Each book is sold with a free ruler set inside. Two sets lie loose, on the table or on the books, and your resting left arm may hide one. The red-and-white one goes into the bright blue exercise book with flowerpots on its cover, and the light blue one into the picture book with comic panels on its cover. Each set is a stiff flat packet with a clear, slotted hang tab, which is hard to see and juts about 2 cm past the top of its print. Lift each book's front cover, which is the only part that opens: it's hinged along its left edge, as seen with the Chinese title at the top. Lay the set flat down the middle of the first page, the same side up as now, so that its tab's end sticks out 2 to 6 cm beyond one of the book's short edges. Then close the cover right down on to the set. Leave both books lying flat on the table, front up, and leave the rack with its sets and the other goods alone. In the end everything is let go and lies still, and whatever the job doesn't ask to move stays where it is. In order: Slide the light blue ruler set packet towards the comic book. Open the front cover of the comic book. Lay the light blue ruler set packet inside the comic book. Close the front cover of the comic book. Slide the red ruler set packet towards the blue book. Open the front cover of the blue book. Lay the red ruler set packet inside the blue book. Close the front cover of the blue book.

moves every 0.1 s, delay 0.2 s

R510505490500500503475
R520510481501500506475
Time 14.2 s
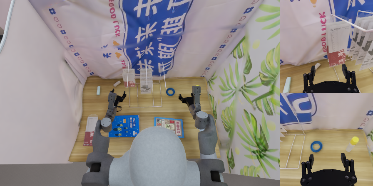C567 R573756354493558581600499509071e592746227 L462755363519527594598502480071e436746222

R527516474500501506484
R517513482499501503500
R516513482499502501500e511486477
R519512479500502502500e512482471
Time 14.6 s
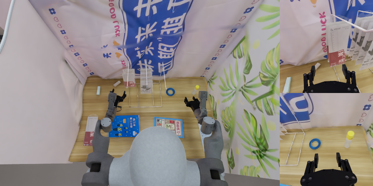C567 R580758348490556582599506508047e595742217 L462755363519527594598502480071e436746222

R526519473499502501500
R515513482
R515515480498502500500
R519515478
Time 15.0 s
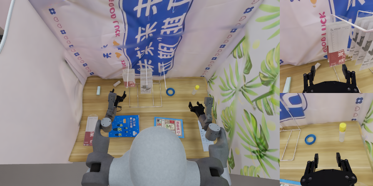C567 R587762341490555583599509506047e598736206 L462755363519527594598502480071e436746222

R522519473499503500500
R515515481498503500500
R513515480498502499500
R518516477499502499500
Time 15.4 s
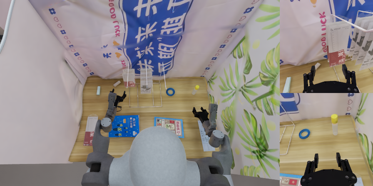C567 R594767334492555583600509504047e597731198 L462755363519527594598502480071e436746222

R521522472498504499500
R514515481499503499500
R512516481499502499500
R516518477499503498500
